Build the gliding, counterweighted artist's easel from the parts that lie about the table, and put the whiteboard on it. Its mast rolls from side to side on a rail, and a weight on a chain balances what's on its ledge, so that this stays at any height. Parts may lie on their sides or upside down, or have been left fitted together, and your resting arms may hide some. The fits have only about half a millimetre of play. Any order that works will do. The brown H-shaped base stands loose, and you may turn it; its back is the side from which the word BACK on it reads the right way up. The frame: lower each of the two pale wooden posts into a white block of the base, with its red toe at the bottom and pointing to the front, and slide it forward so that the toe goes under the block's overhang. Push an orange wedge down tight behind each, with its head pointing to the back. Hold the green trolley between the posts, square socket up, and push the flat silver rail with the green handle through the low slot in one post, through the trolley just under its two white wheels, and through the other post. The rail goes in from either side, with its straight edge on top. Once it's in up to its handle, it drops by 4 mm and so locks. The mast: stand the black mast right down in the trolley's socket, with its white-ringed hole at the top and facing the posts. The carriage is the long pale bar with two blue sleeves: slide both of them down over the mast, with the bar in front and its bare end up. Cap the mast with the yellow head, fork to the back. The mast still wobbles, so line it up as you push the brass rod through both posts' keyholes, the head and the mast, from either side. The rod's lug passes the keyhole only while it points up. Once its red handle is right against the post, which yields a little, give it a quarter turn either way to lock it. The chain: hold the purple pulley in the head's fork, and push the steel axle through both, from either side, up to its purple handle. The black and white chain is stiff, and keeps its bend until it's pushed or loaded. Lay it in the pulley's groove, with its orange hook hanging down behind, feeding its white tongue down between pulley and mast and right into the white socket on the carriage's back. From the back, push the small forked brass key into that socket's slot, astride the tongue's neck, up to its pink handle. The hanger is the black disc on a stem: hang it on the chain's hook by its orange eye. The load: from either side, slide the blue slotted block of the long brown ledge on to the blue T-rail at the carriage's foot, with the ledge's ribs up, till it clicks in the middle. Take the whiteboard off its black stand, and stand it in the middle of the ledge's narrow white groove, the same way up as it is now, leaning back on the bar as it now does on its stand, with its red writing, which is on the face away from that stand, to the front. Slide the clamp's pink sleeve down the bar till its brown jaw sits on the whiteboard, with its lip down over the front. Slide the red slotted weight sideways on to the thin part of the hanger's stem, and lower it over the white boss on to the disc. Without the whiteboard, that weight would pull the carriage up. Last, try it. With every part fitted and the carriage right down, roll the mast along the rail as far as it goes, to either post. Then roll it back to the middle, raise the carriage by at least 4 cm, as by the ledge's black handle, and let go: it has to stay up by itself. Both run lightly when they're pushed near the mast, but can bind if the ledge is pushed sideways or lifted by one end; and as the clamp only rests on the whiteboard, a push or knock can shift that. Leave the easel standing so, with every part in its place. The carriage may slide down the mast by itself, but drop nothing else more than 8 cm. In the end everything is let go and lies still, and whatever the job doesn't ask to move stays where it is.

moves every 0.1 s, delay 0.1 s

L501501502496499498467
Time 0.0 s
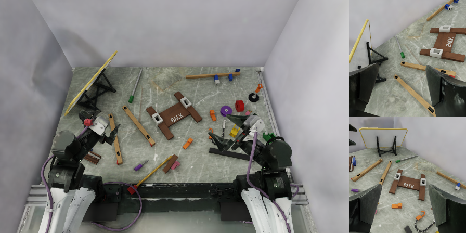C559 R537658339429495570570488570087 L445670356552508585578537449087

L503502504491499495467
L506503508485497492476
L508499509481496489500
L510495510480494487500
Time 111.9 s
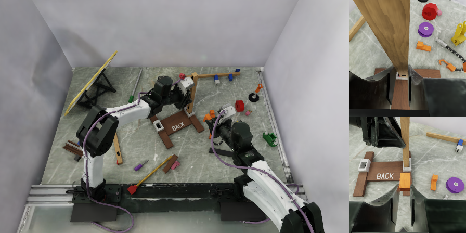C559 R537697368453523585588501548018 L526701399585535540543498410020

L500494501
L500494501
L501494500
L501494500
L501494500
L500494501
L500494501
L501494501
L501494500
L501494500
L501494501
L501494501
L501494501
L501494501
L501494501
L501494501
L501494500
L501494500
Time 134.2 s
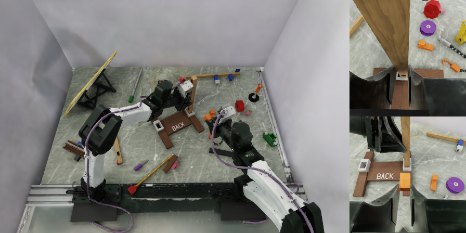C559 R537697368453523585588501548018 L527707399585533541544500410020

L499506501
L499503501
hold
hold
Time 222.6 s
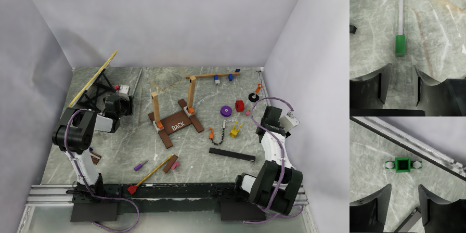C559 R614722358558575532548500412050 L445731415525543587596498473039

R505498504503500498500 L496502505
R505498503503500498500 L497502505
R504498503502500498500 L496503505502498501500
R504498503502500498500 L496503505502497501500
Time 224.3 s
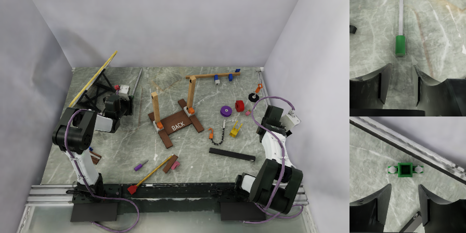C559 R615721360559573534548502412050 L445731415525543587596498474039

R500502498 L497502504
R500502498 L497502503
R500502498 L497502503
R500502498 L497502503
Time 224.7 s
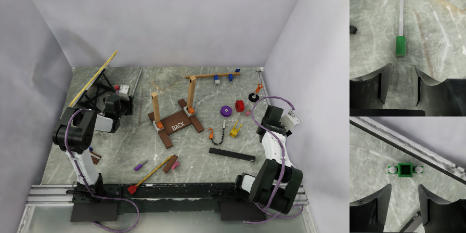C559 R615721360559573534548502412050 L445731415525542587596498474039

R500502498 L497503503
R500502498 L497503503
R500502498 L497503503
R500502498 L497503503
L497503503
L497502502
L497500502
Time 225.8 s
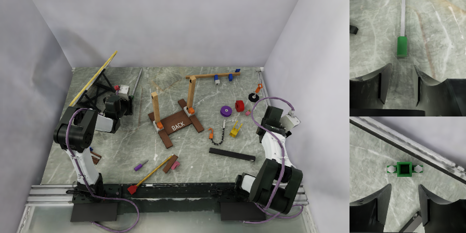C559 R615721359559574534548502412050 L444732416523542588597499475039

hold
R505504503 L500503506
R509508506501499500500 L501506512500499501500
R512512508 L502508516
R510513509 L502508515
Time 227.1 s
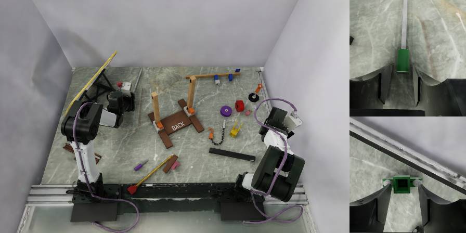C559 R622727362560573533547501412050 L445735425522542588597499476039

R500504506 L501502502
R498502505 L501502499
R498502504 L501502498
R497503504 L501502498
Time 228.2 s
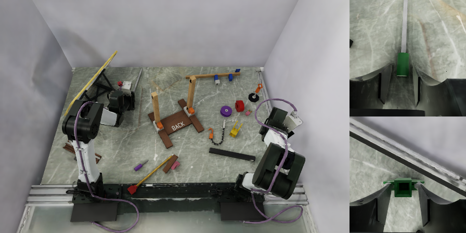C559 R622728363559573534548502412050 L445735425522541588597499476039

R498502502 L500503499
R498502502 L500502499
R498502502 L500502499
R498502502 L500502499
R498502502 L500502499
R498502502 L501502499
R498502502 L500502499
R499501501 L500502499
R498501501 L500502499
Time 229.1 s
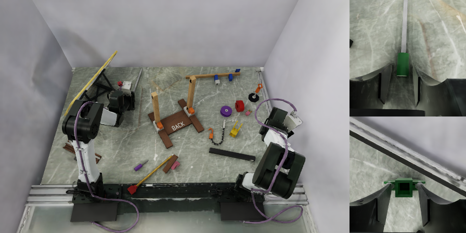C559 R622728363559573535549502413050 L445735425522541588597499476039

R498501501 L500502499
R498501501 L500502499
R498501501 L500502499
R498501501 L500502499
R498501501 L500502499
L500502499
L500502499
L500502499
L500502499
L501502499
L501502499
L500502499
L499502499
L500502499
L500502499
L500502498
L500502499
L500502499
L500502499
L500502499
L500502499
R500501499499501500460 L500502499499499501460
R500501499499501500460 L499502499499499501460
R501500499500501500461 L499502499499499501474
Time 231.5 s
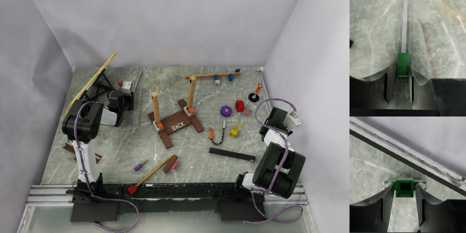C559 R622729364558574535549502413030 L445735426522541588597500476020

R501499498500501499471 L498502499499499501481
R501499498500501499471 L498502499499499501481
R501499499500501499471 L498502499499499501480
R501499498 L498502499
R501499498 L499502499
R501499498 L498502499
R501499498 L499502499
R501499498 L499502498
R501499498 L499502498
R501499498 L499502498
R501499498 L499502498
R501499498 L499502498
R501499498 L499502498
R501499498 L499502498
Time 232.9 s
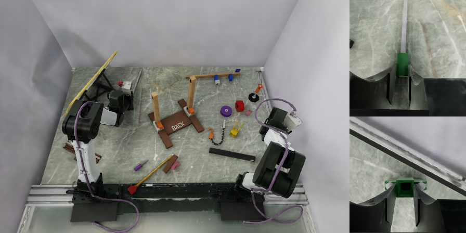C559 R622729364558573535549502413030 L445735426521541588597500476020

R501499499 L499502499
L499502498
L499502498
L499502498
L499502498
L499502498
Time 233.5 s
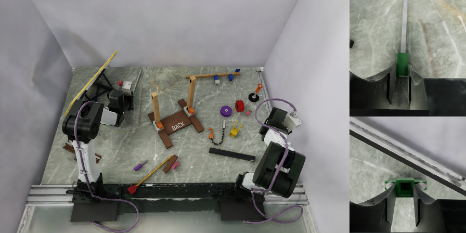C559 R622729363559573534548502413030 L445735426521541589597500477020

L499502499
L499502499
L499501499
L499502498
R500486500 L499487498
R500472499 L499473498
R493455507500496500490 L498451497499501501490
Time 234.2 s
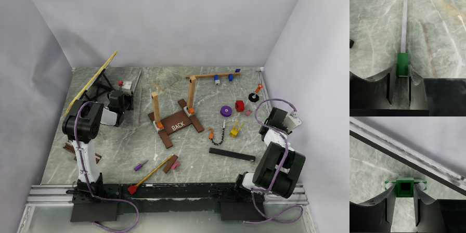C559 R622728362558574533548501412030 L444735425521543588597500477020

R488439519502491499490 L497429497500503501490
R480445529503487499490 L497421498502505501490
R473461529502485501490 L497418500504507501490
R468477526499483502490 L496425498504508502490
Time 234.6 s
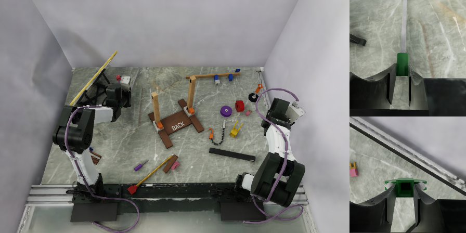C559 R617712369557571541556503417030 L443720423519548586597503477020

R475486520499486502490 L498446496502508501490
R474483523501485502490 L499450491501509501490
R473482527502484502490 L499448487502510500490
R467479532503482502490 L498438485503511500490
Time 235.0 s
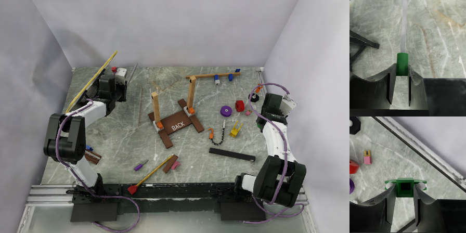C559 R608710372550574546566502425030 L440712419520555581596505472020

R473480529503485501490 L500438491506509499490
R471482527503484501490 L499439487506511500490
R468483525502484502490 L498446480504513502490
R461481528502481502490 L494451471501514503490
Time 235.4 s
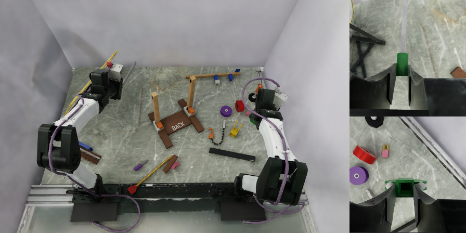C559 R599707378543573553576503435030 L438701413523557579594507467020

R469482525503484502490 L496455478503512502490
R467483524503484502490 L496462476502514502490
R465484522503484502490 L495473473500516503490
R457481525503481502490 L492480467498519504490
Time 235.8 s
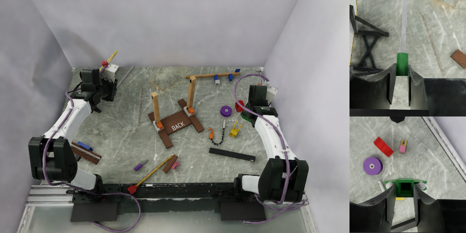C559 R589704382535573559584503446030 L434695404526563573591510459020

R465482522503484502490 L496479476500515502490
R465482520503484502490 L498482476501517501490
R463483518503484502490 L500486476501518500490
R455482519503481502490 L498491471500521500490
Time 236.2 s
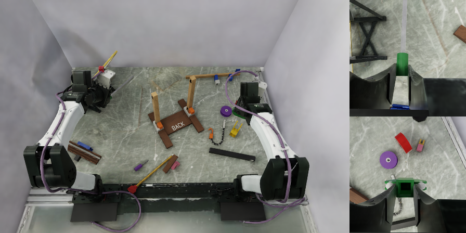C559 R578701385526573564591504458030 L430697395530571564585510449020

R463483517503484502490 L500489478501517499490
R463483515503484503490 L502496476500518498490
R461483514502484502490 L504503473499520497490
R452482514502481502490 L502508468498522496490
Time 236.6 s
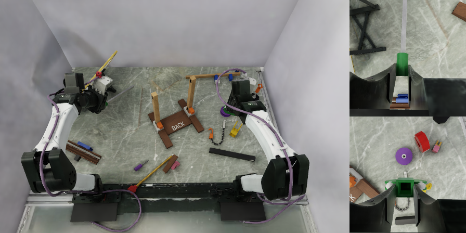C559 R567699387516572567596505471030 L426699387535576555578509438020

R459483514502484502490 L504505474500518495490
R461484511503484503490 L507507472500519493490
R460484509503484503490 L510509471500520491490
R451483509503481503490 L510513465499522489490
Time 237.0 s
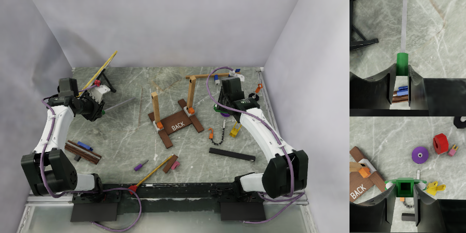C559 R555697388507572569599505485030 L424704378541579545569505428020

R458484510503484503490 L511508473501517490490
R458484509503484502490 L515507473503518487490
R457486507502483502490 L518507472504518484490
R449484506502481502490 L518509468505519481490
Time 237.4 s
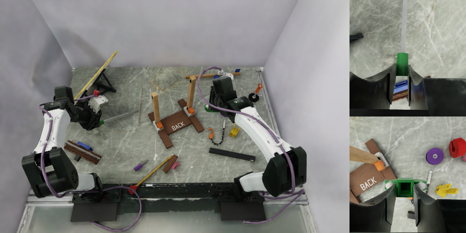C559 R544695388497572569600506499030 L423710368550579535560498420020

R457485506502484503490 L516504475505515483490
R458487505502484503490 L521500477507514481490
R457490504502483502490 L524498479509513479490
R448491504502481502490 L526500475509512475490
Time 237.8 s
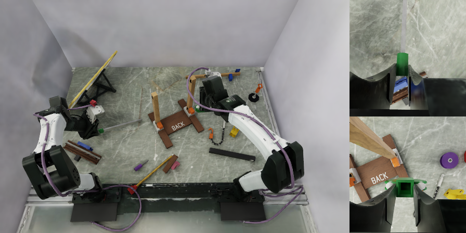C559 R530695386486573567599505515030 L423715359562573530549494413020

R455490504503483502490 L523497480508509478490
R457494507503484502490 L525494485511507478490
R457497511504484502490 L526493487512505476490
R449501514504482502490 L527494485513503474490
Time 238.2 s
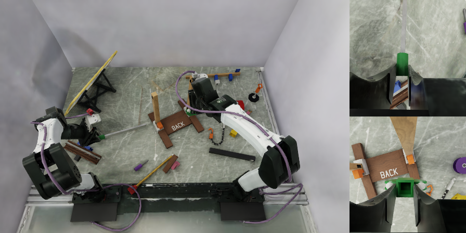C559 R522697384480574564596503526030 L425717354570565529543494410020

R454498514504484503490 L523491490511501477490
R456501516505485503490 L522495495511500479490
R458503519505487504490 L521501500512499480490
R453509521506486503490 L521508500511497479490
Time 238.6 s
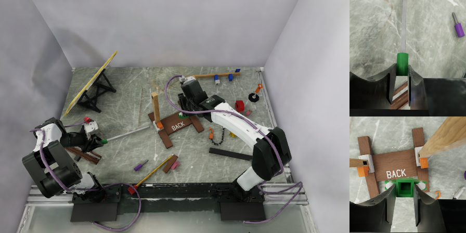C559 R512704385475576560593501537030 L428719349578555530539495408020

R458505518505487504490 L516504503510496483490
R466507518506490505490 L512501509511496487490
R474504520506493506490 L509499512510496489490
R476505522507494507490 L510501511508496489490
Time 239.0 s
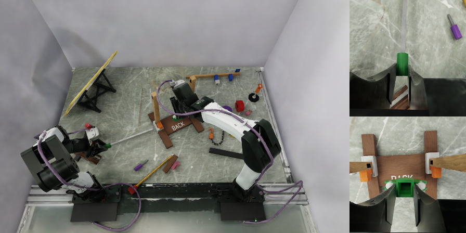C559 R505710387472576558590500544030 L430724348581550532539495408020

R479512518504495505490 L510501509506496489490
R482512514503495505490 L510498508506496490490
R485511512503495504490 L509494508506495490490
R486508511503495504490 L509491507506495489490
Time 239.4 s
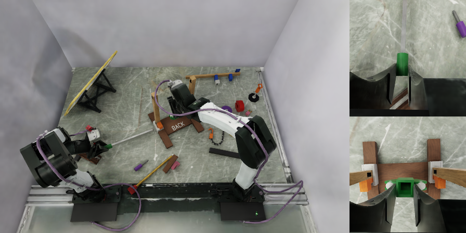C559 R502715389471575559589500545030 L430728349581549532539497408020

R487506511503496504490 L510489507505495489490
R487506510502496504490 L510488506504496489490
R488507509502496504490 L511488505504496489490
R488508509502496504490 L511487505503495488490
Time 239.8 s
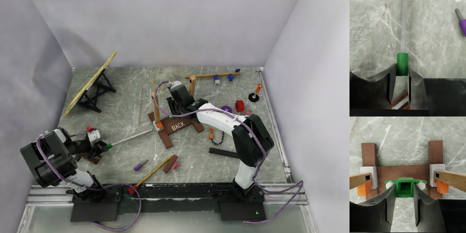C559 R501717391470575559589500545030 L429728349580549533539498408020

R489507508502496504490 L511487505503495488490
R489504508502496504490 L511487505503495488490
R490500507502496504490 L511487504503496488490
R490498507502496504490 L511487504503496488490
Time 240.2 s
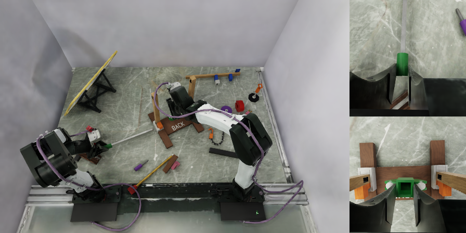C559 R501719391470575559589500545030 L429728349580549533539498408020

R490499506502496504490 L511487504503495488490
R490499506502496504490 L511487504503495488490
R490499506501496503490 L511487504503495488490
R490499506501496503490 L511487504503496488490
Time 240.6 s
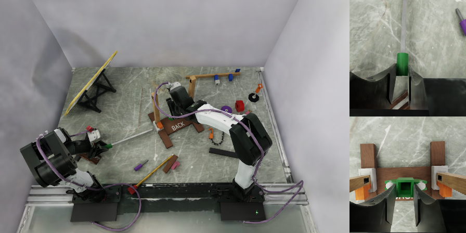C559 R501719391470574560589500545030 L429728349581549533539498408020

R490499506501496503490 L511487504503496488490
R491498506501496503490 L511487504503496488490
R491497506502496503490 L511487504503496488490
R490497506502496504490 L511486505504496489490
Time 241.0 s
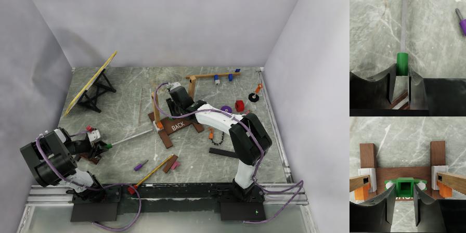C559 R501719391469574559589500546030 L429728349581549533539498408020

R490497506502496504490 L511486505503496489490
R491497506502496504490 L511486505503495489490
R491497505501496504490 L511486505503495488490
R490497505501496503490 L511486505504495489490
R490497505501496503490 L511486504504495489490
R490498505501496503490 L511486504504495489490
R491497506502497503490 L511486505504495488490
R491497506502497503490 L510485505504495489490
R492497506502497503490 L510485505504495489490
R492497506501497503490 L510485505504496489490
R492497506501497503490 L511485505504496489490
R492497506501497503490 L511485505504496489490
R491497506501497503490 L510485505503496489490
R491497506502497503490 L510485505503495489490
R491497506502497503490 L510485505503495489490
